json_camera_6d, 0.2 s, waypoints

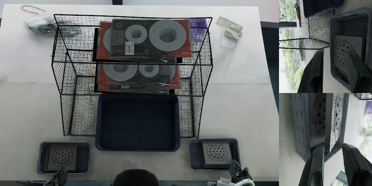R 333 259 1057, -17 -52 84, -5 -84 -54, 25. L -254 270 994, 32 -53 78, -5 81 58, 26. Camera 1147, 1 -39 -92
{"right": {"position": [0.333, 0.259, 1.057], "rotation": [-0.984, 0.132, -0.118, -0.049, -0.842, -0.537], "gripper": 0.025}, "left": {"position": [-0.254, 0.270, 0.994], "rotation": [0.945, 0.229, -0.233, -0.054, 0.814, 0.578], "gripper": 0.026}}

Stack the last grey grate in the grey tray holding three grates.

{"right": {"position": [0.333, 0.267, 1.045], "rotation": [-0.986, 0.095, -0.140, -0.027, -0.905, -0.425], "gripper": 0.026}, "left": {"position": [-0.254, 0.270, 0.993], "rotation": [0.944, 0.230, -0.237, -0.054, 0.815, 0.577], "gripper": 0.026}}
